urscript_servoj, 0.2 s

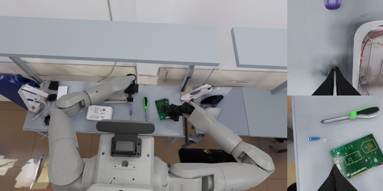R joints -19 -69 51 116 -16 -28 46, 402 -208 118, 6 50 -87, 100 -8 2, 0. L joints 59 25 -89 -72 -39 -37 66, 590 50 16, -3 2 -100, 0 100 2, 4. Camera 13 -48 1372, 38 0 -92, 5 -100 2
servoj([-0.3352, -1.2089, 0.8907, 2.0259, -0.2778, -0.4966, 0.7996]) # right
rq_move(255) # right
servoj([1.0210, 0.4444, -1.5581, -1.2644, -0.6778, -0.6400, 1.1560]) # left
rq_move(245) # left

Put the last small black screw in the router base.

servoj([1.0479, 0.5138, -1.5182, -1.3541, -0.5840, -0.5765, 1.2267]) # left
rq_move(255) # left
